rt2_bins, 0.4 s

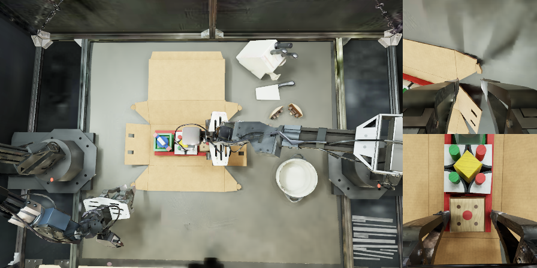R 65 8 38, -1 37 -93, 100 3 0, 64. L -84 250 54, 37 -31 -87, -2 94 -35, 27. Camera 4 4 860, 10 3 -99, 2 -100 -3

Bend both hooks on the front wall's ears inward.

0 129 128 131 129 128 128 0 128 128 128 128 128 128 145
